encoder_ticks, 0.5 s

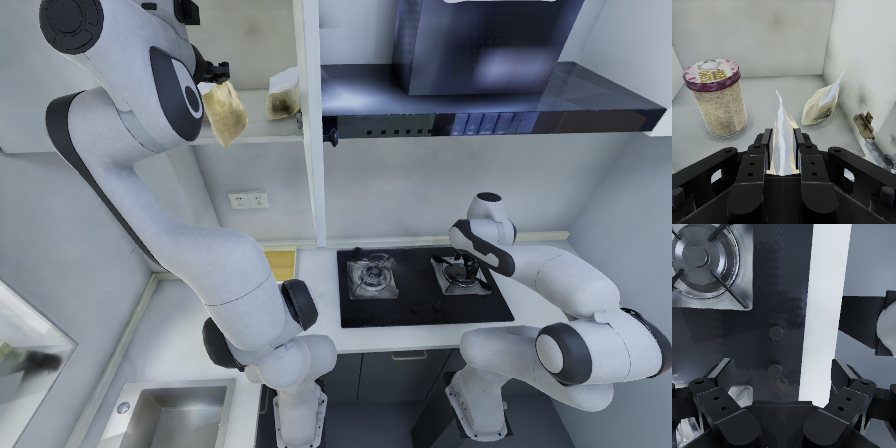R joints 1 -41 0 -155 -1 112 44, 321 -303 294, -2 -1 -100, -100 -4 2, 85. L joints 6 -25 18 -53 -20 86 -27, 281 416 988, 89 -8 -45, -9 -100 0, 18. Camera -384 201 1193, 73 -4 -68, -5 -100 0
2060,1578,2051,290,2039,3322,2550,85,2117,1759,2249,1449,1821,3031,1744,18

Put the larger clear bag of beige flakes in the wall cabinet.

2060,1578,2051,290,2039,3322,2550,85,2131,1862,2234,1498,1842,3096,1716,0
